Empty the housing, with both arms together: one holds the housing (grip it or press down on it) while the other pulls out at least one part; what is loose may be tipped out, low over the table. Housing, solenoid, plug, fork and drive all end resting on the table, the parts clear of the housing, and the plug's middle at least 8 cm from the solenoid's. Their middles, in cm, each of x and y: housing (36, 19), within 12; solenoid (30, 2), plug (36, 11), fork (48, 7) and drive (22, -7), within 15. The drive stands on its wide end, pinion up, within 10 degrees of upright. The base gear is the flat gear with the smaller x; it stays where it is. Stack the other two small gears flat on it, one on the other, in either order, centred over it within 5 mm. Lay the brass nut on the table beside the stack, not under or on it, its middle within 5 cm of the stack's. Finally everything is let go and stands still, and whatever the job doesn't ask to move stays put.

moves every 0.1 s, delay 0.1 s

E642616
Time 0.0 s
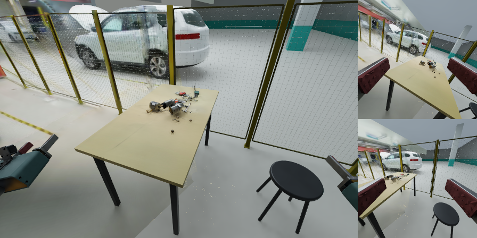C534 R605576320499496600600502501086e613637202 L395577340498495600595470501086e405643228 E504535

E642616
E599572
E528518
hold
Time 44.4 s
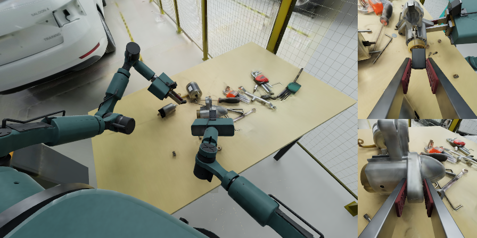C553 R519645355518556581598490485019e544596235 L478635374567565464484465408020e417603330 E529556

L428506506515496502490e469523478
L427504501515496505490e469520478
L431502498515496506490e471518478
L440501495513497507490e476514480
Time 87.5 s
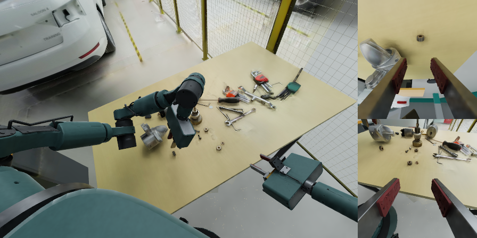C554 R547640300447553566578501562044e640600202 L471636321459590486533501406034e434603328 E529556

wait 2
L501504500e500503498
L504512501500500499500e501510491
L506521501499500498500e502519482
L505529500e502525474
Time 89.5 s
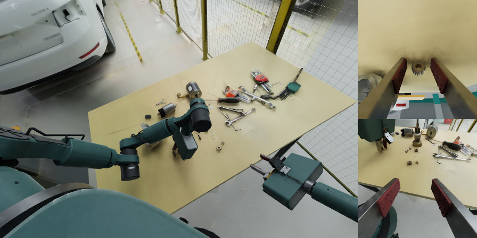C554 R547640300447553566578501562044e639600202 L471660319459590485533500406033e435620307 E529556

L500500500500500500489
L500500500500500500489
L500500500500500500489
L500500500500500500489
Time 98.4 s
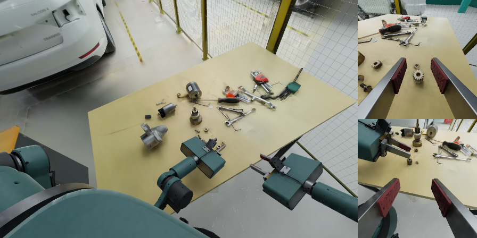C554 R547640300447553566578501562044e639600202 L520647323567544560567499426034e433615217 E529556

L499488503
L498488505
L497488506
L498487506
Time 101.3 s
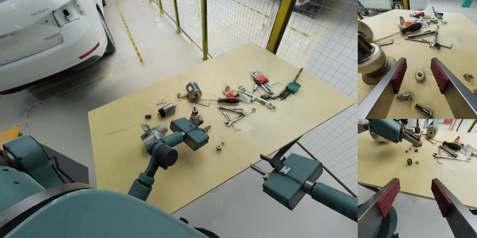C554 R547640300447553566578501562044e639600202 L508649348565548559567500426034e434626238 E529556

hold
L500507499e498500498
L500520497e494501497
L500522497e492501498
L500512498e495501499
L500503499
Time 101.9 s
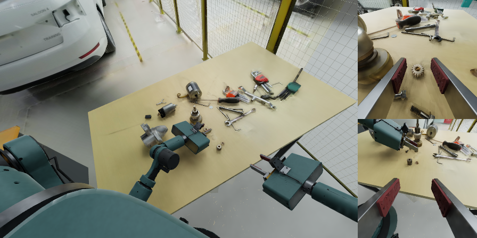C554 R547640300447553566578501562044e639600202 L509655347565548559567500426034e432626237 E529556

hold
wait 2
L499504500
L498508500
L499505500
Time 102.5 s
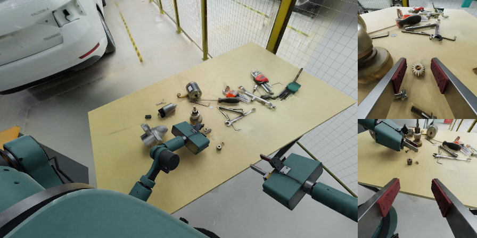C554 R547640300447553566578501562044e639600202 L509656347565548559567500426034e432626237 E529556

L500501500500500500495
L500500500500500500495
L500500500500499500489
L500500500500499500489
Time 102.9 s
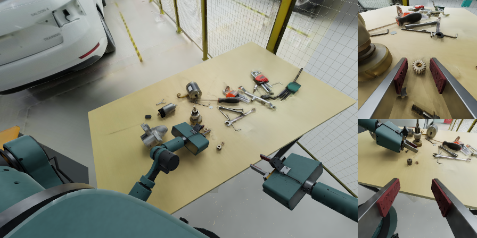C554 R547640300447553566578501562044e639600202 L508658347565548559567500426028e431626237 E529556

L500501500500500500489
L500500500500500500489
L500500500500500500490
L500500500500500500495
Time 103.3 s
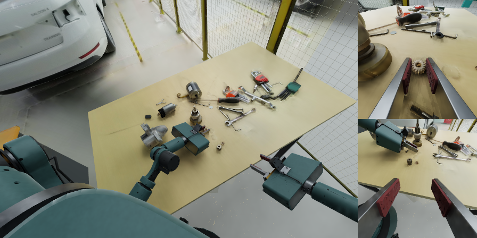C554 R547640300447553566578501562044e639600202 L508658347565548559567500426019e431626237 E529556

L500500500500500500495
L500494500500500500495
L500488500500500500505
L500486500
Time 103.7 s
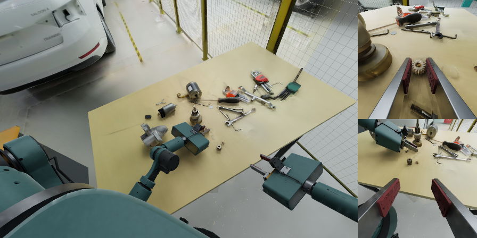C554 R547640300447553566578501562044e639600202 L508656347565548559567500426019e432626237 E529556

L500487500
L500486500
L500487500
L500493500
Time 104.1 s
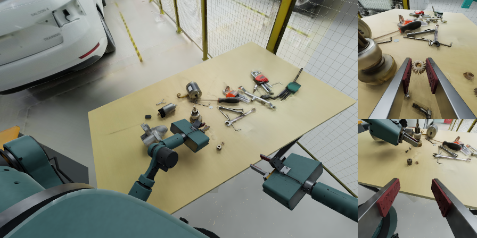C554 R547640300447553566578501562044e639600202 L509650347565548559568499426019e434625237 E529556

hold
hold
hold
L502500497e499500499
L506500489499500501500e496500496
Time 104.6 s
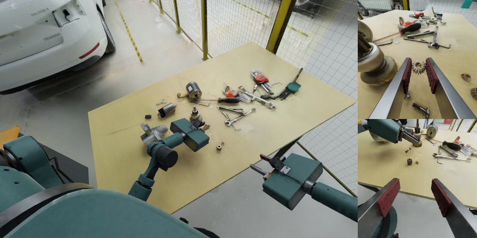C554 R547640300447553566578501562044e639600202 L509649347565548559567499426019e434625236 E529556

L512499479499501502500e492500492
L515496472e490499488
L517492467e488498486
L517489465e488498486
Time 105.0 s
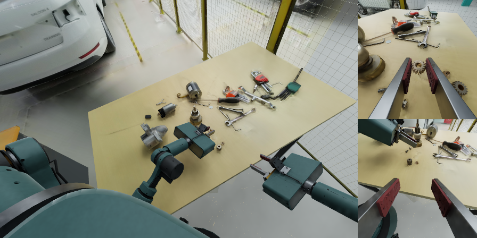C554 R547640300447553566578501562044e639600202 L514647338565549558567499426019e431625233 E529556

L515486468501500500500e490497487
L512486474501499499500e492497489
L507491484e495498493
L503497494e498499497
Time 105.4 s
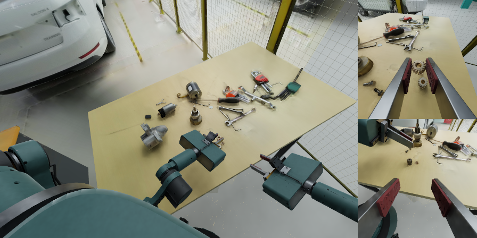C554 R547640300447553566578501562044e639600202 L520641325565548559568500427019e427624228 E529556

hold
hold
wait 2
L499510498e494501499
L497529495e488500495
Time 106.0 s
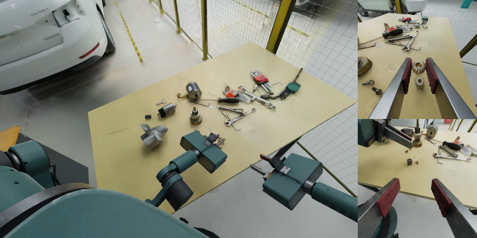C554 R547640300447553566578501562044e639600202 L521642324565548559568500427019e427624227 E529556

L497532494e488499494
L497517497e494499497
L499503499
hold
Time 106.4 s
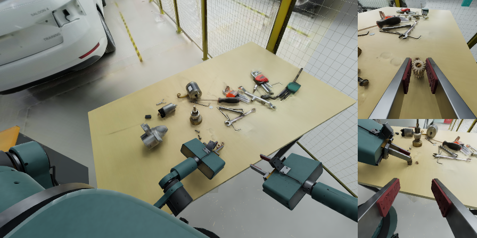C554 R547640300447553566578501562044e639600202 L519652322564549559568500427019e423624226 E529556

hold
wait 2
L501501500e499501501
L502502500e500501502
L502501501e501500501
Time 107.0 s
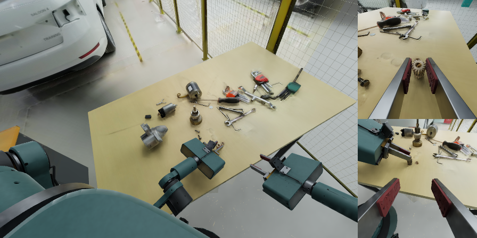C554 R547640300447553566578501562044e639600202 L519651323564549559568500427019e423624226 E529556

Le501500500
hold
hold
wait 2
L500501500500500499516
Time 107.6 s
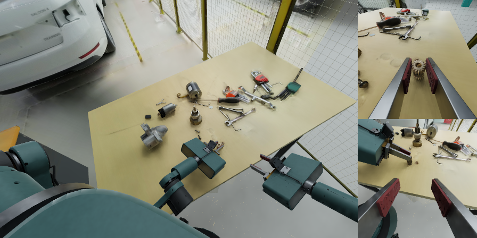C554 R547640300447553566578501562044e639600202 L520651323564548559568500427019e423624226 E529556

L501500499500500499516
L500500500500500500506
hold
hold
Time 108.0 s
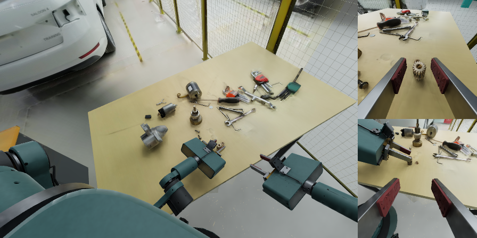C554 R547640300447553566578501562044e639600202 L520651323564548560568500427035e423624226 E529556

hold
L500494499
L499488499
L499487499
L499487499
L499487499
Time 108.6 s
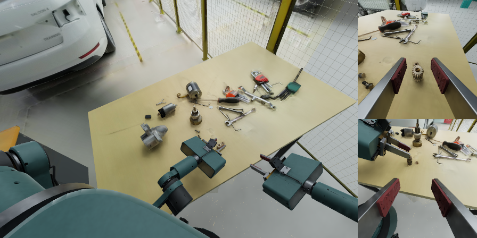C554 R547640300447553566578501562044e639600202 L520647322565548559568499426035e424624226 E529556

L499486499
L499490499
L497491497
L495490495
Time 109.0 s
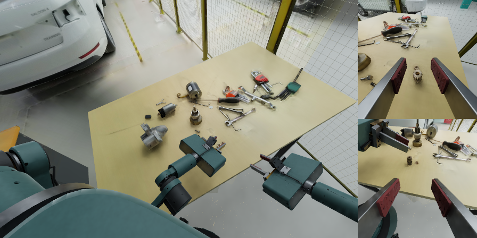C554 R547640300447553566578501562044e639600202 L519642322565548559568499426035e424623225 E529556

L495489495
L494489495
L494489495
L495489495
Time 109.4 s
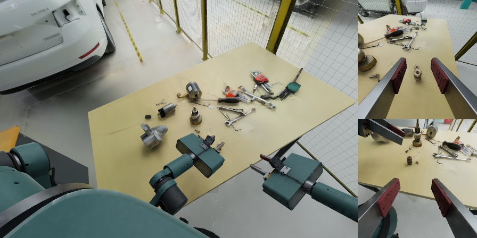C554 R547640300447553566578501562044e639600202 L517637320565548559568499427035e424622223 E529556

L496492496
L498497498
hold
hold
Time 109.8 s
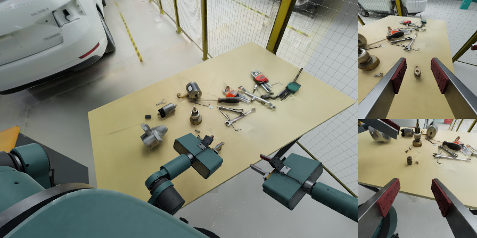C554 R547640300447553566578501562044e639600202 L516634319565548559568499427035e423622222 E529556

hold
hold
hold
hold
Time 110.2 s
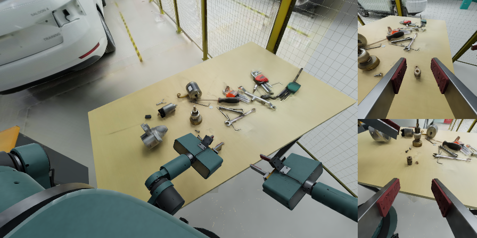C554 R547640300447553566578501562044e639600202 L516634319565548559568499427035e423622222 E529556

hold
hold
hold
hold
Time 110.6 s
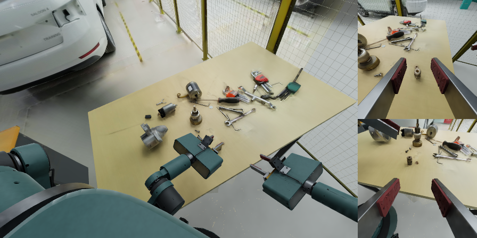C554 R547640300447553566578501562044e639600202 L516634319565548559568499426035e423622222 E529556

hold
hold
hold
hold
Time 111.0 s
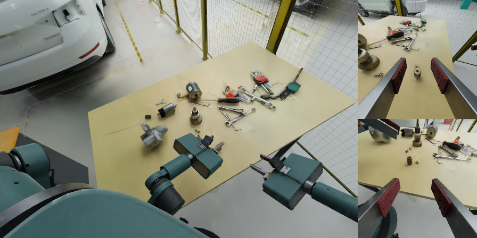C554 R547640300447553566578501562044e639600202 L516634319565548559568499426035e423622222 E529556

done
